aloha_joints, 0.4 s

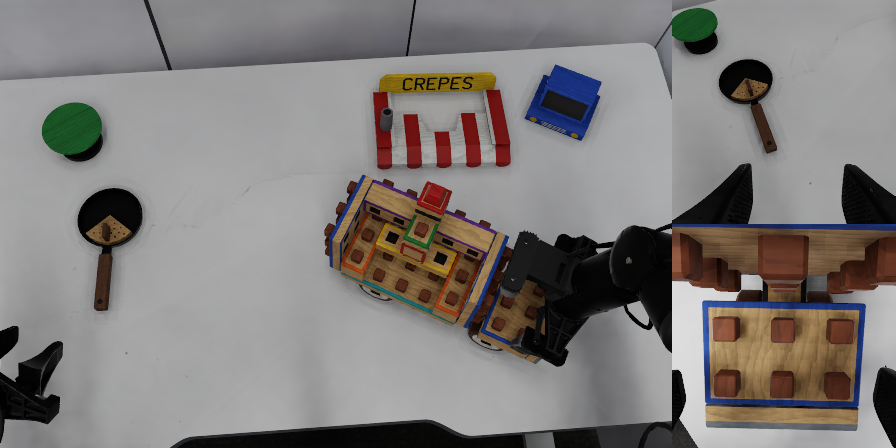R joints -4 83 -48 17 54 -76, 260 -267 120, 12 24 -96, 88 -47 -1, 99. L joints 38 46 -28 -51 58 82, 224 296 207, 70 -27 -66, -37 -93 0, 46. Camera 24 -13 940, 40 -2 -92, -6 -100 0
[0.668, 0.804, -0.490, -0.896, 1.015, 1.431, 0.46, -0.069, 1.457, -0.831, 0.296, 0.936, -1.320, 0.99]

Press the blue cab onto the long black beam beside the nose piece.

[0.677, 0.819, -0.492, -0.898, 1.020, 1.441, 0.46, -0.070, 1.450, -0.853, 0.285, 0.963, -1.301, 1.00]
